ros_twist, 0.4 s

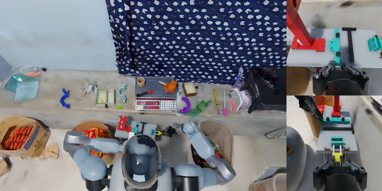R 400 -142 -73, 8 65 -76, 99 -12 0, 16. L 352 78 -70, 49 -6 -87, -11 -99 1, 17. Camera -88 -12 1334, 52 2 -85, 4 -100 0

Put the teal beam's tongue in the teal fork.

right_twist: {linear: {x: 0.000, y: 0.000, z: 0.000}, angular: {x: 0.00, y: 0.00, z: 0.00}}
right_gripper: {position: 0.000}
left_twist: {linear: {x: -0.004, y: -0.056, z: 0.094}, angular: {x: -0.54, y: 0.05, z: -0.01}}
left_gripper: {position: 0.000}
